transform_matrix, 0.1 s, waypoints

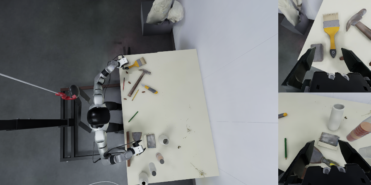R 304 -246 147, 77 27 -58, 32 -95 -1, 60. L 233 479 76, 64 26 -72, 27 -96 -11, 68. Camera 283 -45 1360, 3 18 -98, 99 -11 1
right matrix: 0.548 0.323 0.771 0.304 0.182 -0.946 0.268 -0.246 0.816 -0.007 -0.578 0.147; gripper: 0.060
left matrix: 0.722 0.270 0.637 0.233 0.124 -0.956 0.265 0.479 0.681 -0.112 -0.724 0.076; gripper: 0.068

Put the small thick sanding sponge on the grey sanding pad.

right matrix: 0.560 0.298 0.773 0.303 0.176 -0.955 0.240 -0.251 0.809 0.001 -0.587 0.148; gripper: 0.059
left matrix: 0.747 0.341 0.570 0.208 0.157 -0.925 0.347 0.505 0.645 -0.170 -0.745 0.075; gripper: 0.067
